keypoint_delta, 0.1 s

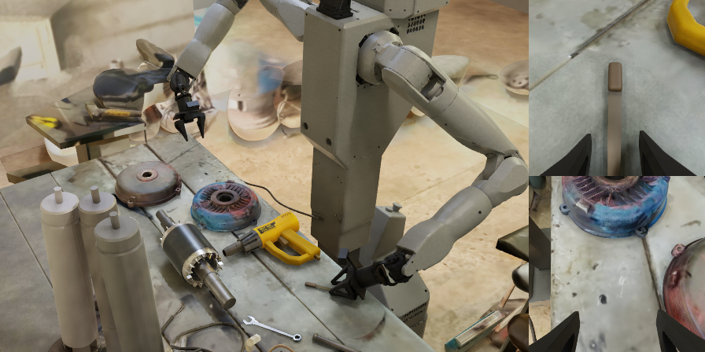R -252 1150 1933, 29 70 -65, -91 -1 -41, 59. L 201 1280 1302, -78 58 23, 27 -1 96, 37. Camera 1295, 0 56 83, 100 0 0

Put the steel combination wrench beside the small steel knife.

R500500500504500502496500498 L500500500501501504499501495
